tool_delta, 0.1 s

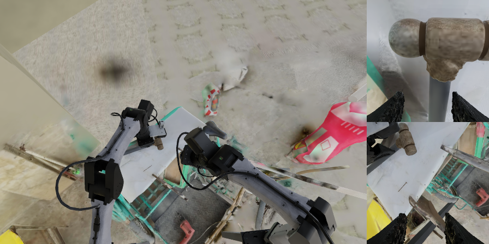R -3 747 243, -44 85 30, 87 49 -10, 38. L -189 884 365, -1 100 1, 33 1 -95, 46. Camera 916, -2 88 47, 100 2 0

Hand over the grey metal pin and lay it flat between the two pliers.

R500500501500500500499 L494532462497506492499
